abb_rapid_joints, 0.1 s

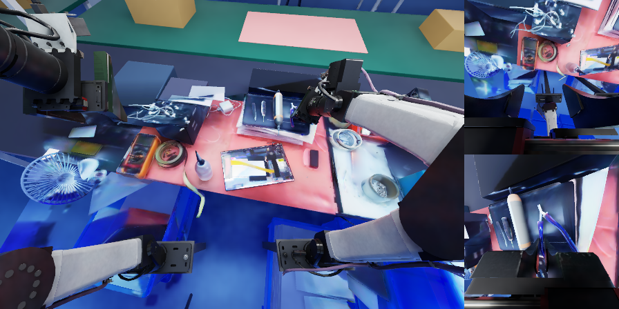R joints -5 97 66 -14 -8 24, 440 -229 105, 71 9 -70, -27 -88 -38, 10. L joints 12 86 110 -88 6 10, 273 277 299, 46 0 -89, 0 -100 1, 87. Camera 44 5 542, 48 0 -88, -2 -100 -1
T_ROB_R: MoveAbsJ [-5.0,96.9,65.5,-13.7,-8.5,24.1], vmax, fine, tool0;
T_ROB_R: g_MoveTo 10.2;
T_ROB_L: MoveAbsJ [12.1,85.7,110.2,-87.7,5.6,10.2], vmax, fine, tool0;
T_ROB_L: g_MoveTo 87.0;

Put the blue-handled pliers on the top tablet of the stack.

T_ROB_R: MoveAbsJ [-4.6,97.8,64.1,-6.5,-7.3,27.2], vmax, fine, tool0;
T_ROB_R: g_MoveTo 0.0;
